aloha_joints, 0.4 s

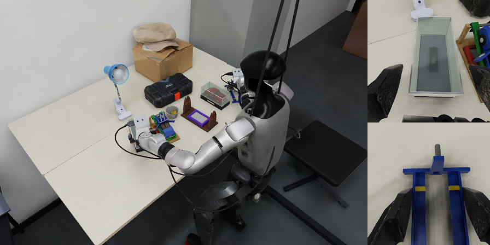R joints -47 -3 -47 4 -30 68 9, 353 -344 15, 57 -41 -71, -58 -82 1, 59. L joints -31 70 -16 16 -55 28 -29, 384 281 95, 76 -36 -54, -42 -91 0, 82. Camera -321 718 961, 50 -50 -71, -70 -71 0
[-0.540, 1.223, -0.275, 0.280, -0.965, 0.489, -0.499, 0.99, -0.823, -0.046, -0.817, 0.066, -0.525, 1.188, 0.156, 0.72]

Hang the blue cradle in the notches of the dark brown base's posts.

[-0.540, 1.223, -0.275, 0.280, -0.965, 0.489, -0.499, 1.00, -0.652, -0.270, -0.569, 0.064, 0.308, 1.230, -0.396, 0.21]
